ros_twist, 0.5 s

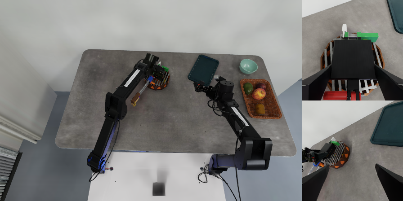R 418 -243 189, 78 38 -50, 4 -82 -56, 88. L 569 11 116, 55 -31 -78, -49 -87 1, 76. Camera -126 47 979, 49 -1 -87, 1 -100 2

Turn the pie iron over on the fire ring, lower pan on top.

right_twist: {linear: {x: 0.000, y: 0.000, z: -0.001}, angular: {x: 0.00, y: 0.00, z: 0.00}}
right_gripper: {position: 0.088}
left_twist: {linear: {x: 0.000, y: 0.000, z: -0.030}, angular: {x: 0.00, y: 0.01, z: 0.00}}
left_gripper: {position: 0.035}
